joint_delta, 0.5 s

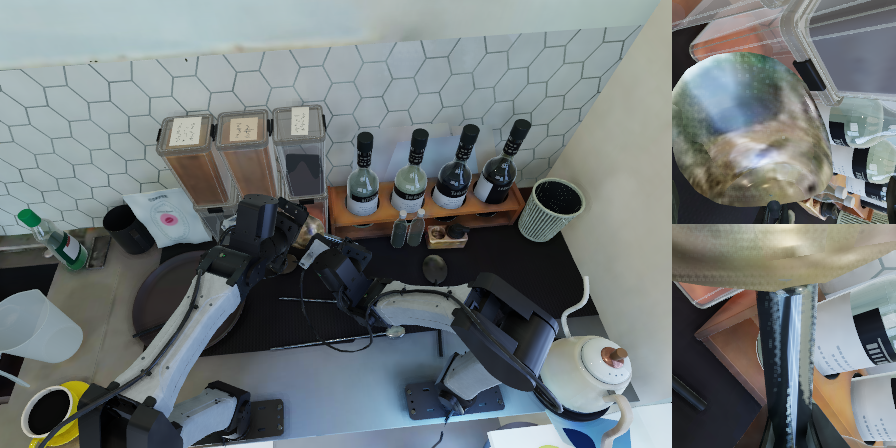R joints 48 85 37 13 46 -34, 331 -39 134, 92 -5 -40, 32 -51 80, 15. L joints -25 69 57 -28 0 -75, 330 78 224, 70 -32 -63, 45 -49 75, 98. Camera -126 10 888, 56 -3 -82, -10 -99 -3

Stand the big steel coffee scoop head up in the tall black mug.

R500500500500498499485 L478572468593467457500
